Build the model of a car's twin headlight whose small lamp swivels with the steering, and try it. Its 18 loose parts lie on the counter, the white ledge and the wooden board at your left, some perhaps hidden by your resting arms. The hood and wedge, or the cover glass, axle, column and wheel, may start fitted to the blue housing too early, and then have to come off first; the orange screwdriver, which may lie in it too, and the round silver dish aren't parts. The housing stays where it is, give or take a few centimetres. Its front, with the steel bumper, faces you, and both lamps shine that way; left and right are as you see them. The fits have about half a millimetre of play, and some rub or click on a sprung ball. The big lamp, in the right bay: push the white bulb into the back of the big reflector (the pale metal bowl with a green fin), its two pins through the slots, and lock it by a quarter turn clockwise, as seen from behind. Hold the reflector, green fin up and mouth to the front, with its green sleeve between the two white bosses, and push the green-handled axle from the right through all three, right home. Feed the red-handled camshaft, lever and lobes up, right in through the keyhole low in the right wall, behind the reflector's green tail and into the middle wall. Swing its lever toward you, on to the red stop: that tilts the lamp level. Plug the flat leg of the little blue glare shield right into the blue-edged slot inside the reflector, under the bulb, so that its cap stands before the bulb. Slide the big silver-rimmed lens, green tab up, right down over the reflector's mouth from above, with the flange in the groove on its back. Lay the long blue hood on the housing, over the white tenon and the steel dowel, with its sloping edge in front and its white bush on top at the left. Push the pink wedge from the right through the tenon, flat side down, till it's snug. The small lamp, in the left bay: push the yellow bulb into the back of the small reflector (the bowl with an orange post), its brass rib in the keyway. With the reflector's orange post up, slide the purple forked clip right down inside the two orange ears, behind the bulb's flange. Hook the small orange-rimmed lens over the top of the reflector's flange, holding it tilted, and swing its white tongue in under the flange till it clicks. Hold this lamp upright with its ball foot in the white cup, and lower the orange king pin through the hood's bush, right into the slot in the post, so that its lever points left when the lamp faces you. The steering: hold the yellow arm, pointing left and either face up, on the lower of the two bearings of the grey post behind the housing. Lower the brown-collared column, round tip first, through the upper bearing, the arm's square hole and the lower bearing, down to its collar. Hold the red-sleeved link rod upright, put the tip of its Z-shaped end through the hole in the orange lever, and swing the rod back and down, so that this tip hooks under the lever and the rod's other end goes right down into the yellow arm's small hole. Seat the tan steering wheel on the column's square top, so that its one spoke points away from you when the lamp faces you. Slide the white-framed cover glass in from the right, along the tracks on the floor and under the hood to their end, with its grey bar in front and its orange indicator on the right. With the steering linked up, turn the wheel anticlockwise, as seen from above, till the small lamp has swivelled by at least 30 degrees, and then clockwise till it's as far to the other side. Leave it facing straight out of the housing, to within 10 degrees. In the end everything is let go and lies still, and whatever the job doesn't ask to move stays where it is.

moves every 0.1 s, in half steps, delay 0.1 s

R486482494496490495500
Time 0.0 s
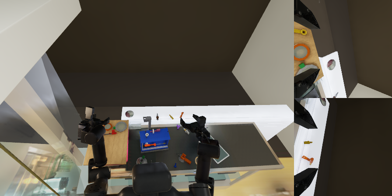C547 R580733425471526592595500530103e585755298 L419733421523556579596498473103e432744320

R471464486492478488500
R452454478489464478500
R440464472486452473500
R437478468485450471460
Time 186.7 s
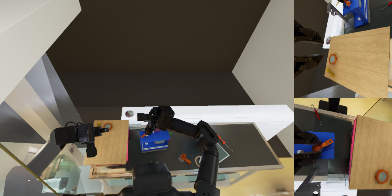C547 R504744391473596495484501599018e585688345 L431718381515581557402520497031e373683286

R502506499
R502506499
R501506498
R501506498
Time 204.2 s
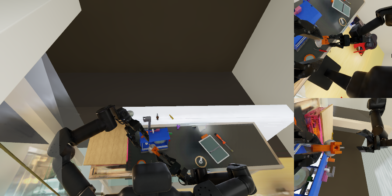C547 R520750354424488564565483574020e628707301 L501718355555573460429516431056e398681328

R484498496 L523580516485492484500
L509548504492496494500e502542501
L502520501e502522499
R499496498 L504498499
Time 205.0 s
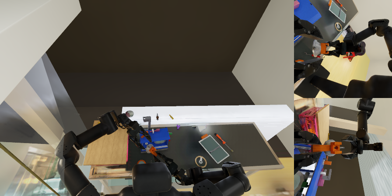C547 R517750354424484563565484574020e625711304 L505729358565562457435516426056e398693329

hold
hold
hold
L513512494
L521520488
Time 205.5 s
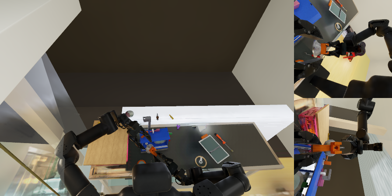C547 R517749353424484563565484574020e625711304 L506729358565562457435517426056e399693329

L520524484
L512516490
L510514491
L512512490
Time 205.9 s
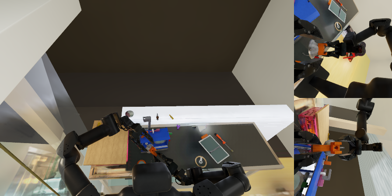C547 R517749353424484563565484574020e625711304 L509733356565562457435517426056e400694330

L510512491
L508512493
L507510494
L507508494
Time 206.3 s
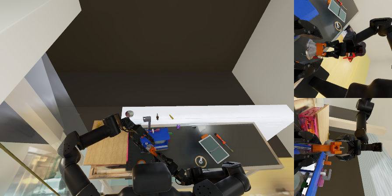C547 R517749353424484563565484574020e625711304 L511734355565562457435517426056e400695330

L507508494
L508510493
L505508496
L503504497
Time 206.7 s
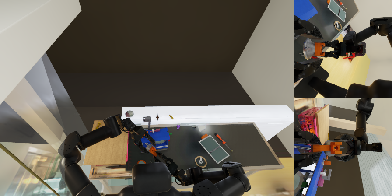C547 R517749353424484563565484574020e625711304 L512736354565562457435517426056e400695331

L501502498500502500460
L501502498500502500460
L500502500500500500460
L500502500499500498463
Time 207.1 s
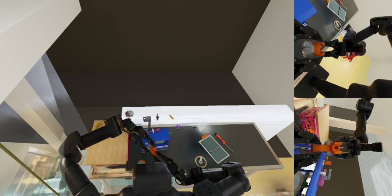C547 R517749353424484563565484574020e625711304 L512736354565562457435516426038e401695331

L500502500499500498463
L500502500500500500463
hold
hold
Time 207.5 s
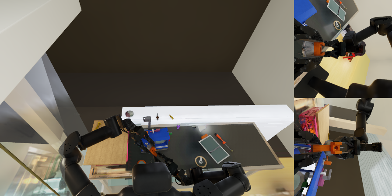C547 R517750353424484563565484574020e625711304 L512736354565562456435517426038e401696331

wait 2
R500498500500500500514
R500498500500500500514
R498500501500500500512
R501506502499500498505
R501506502
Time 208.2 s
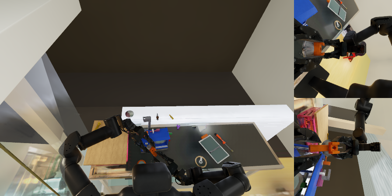C547 R517749353424483563565484575031e625710304 L512737354565562457435516426038e401696331

R502506501
R502504501
hold
R515506487
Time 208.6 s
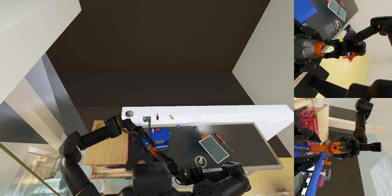C547 R517749353424484563565484575032e625710304 L512737354565562457435516426038e401696331

R532508474
R548514463
R557516459
R536512475
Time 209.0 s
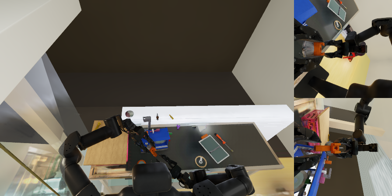C547 R523750348423483562564484575032e627709300 L512736354565562457435516426038e401696331

R513506494
hold
hold
R523498522498504501500
R547496547496506499500
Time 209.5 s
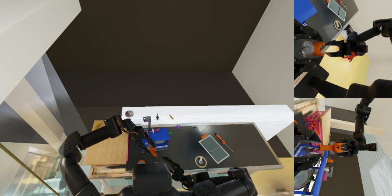C547 R527751346424484563565484574032e629708297 L512736354565562457435516426038e401696331

R576494574493508498500
R591492590491512498500
R595494598493514496500
R591494599493512498500
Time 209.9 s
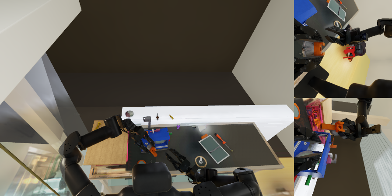C547 R542751362428489569570489571032e631703294 L512736354565562457435517426038e401696331

R586498602493514498508
R581504606491514496508
R569512609491512496506
R564516613491514496500
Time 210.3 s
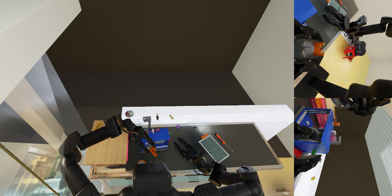C547 R560752384436496577577494564038e631701294 L512736354565562457435517426038e401696331

R544526616489514497500
R533532622489514497500
R514542621491512496500e468530561
R505548619491514496500e460538564
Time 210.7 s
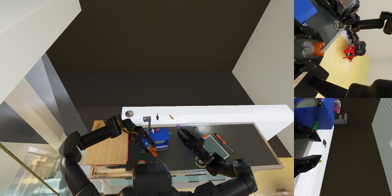C547 R570759409445504583583498555039e627703304 L512736354565562457435517426038e401696331

R494560616487514499500
R485564613487512499500
R481554593491510498500
R482544574493508498500
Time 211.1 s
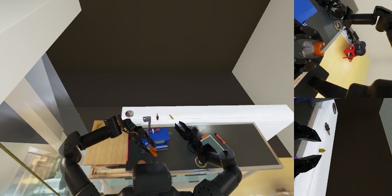C547 R570770432454512588589501546039e617710317 L512736354565562457435517426038e401696331

R488526539496504499500
R493506510
hold
hold
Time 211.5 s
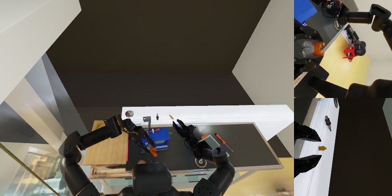C547 R568774440457515589590502543039e611714322 L512736354565562457435517426038e401696331

hold
R492504517499502498500
R488506531499504498500
R480504531500504500500
R487504520
R490504515
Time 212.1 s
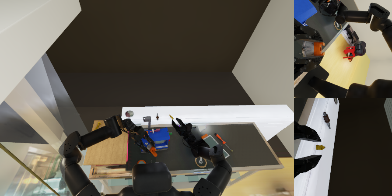C547 R567775444459515590591501541039e608715325 L512736354565562457435517426038e401696331

R492502515
R490502515
R489504513
R492502509
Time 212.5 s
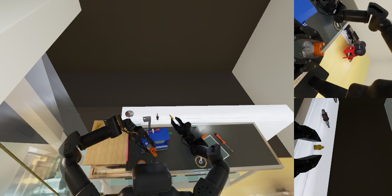C547 R566776447460515590591501541039e606716327 L512736354565562457435517426038e401696331

R492502509
R493502510
R492502509
R495502506
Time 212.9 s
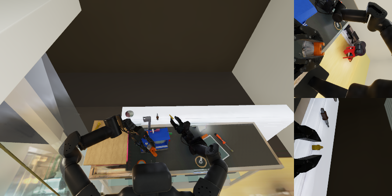C547 R565776449459515590591501541039e604717328 L512736354565562457435517426038e401696331

R497502503
R496502501500500500461
R496500499500500500461
R496500501500500500471
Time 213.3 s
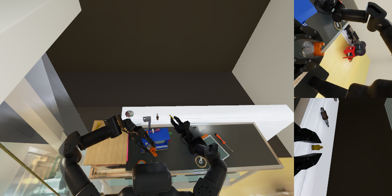C547 R564776450460515590591501541022e603718328 L512736354565562457435517426038e401696331

R496500499500500500486
R496500499500500500486
R498500501500500500486
hold
